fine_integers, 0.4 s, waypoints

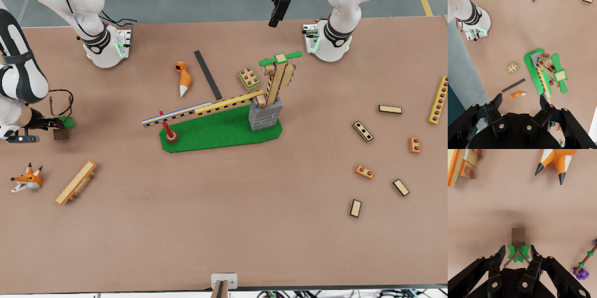R 400 -667 77, -20 1 -98, 3 -100 -1, 62. L 255 171 471, -1 -19 -98, 98 -18 2, 90. Camera 867 30 1046, -34 -1 -94, 2 100 -2
40003,-66732,7717,-31154,-461,3146,6203,25494,17061,47091,23041,19142,-1990,8980

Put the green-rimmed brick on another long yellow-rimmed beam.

40016,-66736,7731,-31158,-469,3144,6199,19880,14899,30795,27628,13556,-614,8980
